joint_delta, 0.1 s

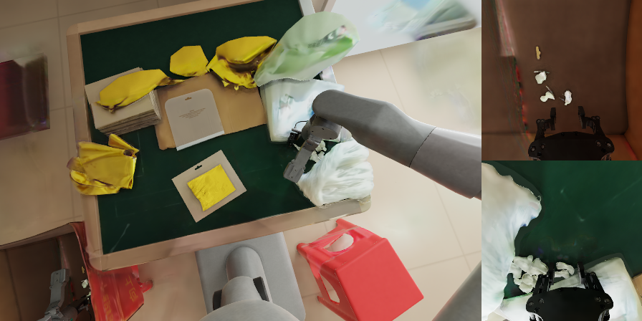R joints 98 54 -128 -89 -4 -17 56, 414 -297 23, 1 0 -100, 60 80 0, 39. L joints -22 82 102 -77 -94 6 6, 80 587 -185, 7 18 -98, 11 -98 -17, 39. Camera 284 -70 703, 19 -4 -98, -24 -97 -1

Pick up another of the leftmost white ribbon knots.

R486500509504492502499499 L500500500500500500500501
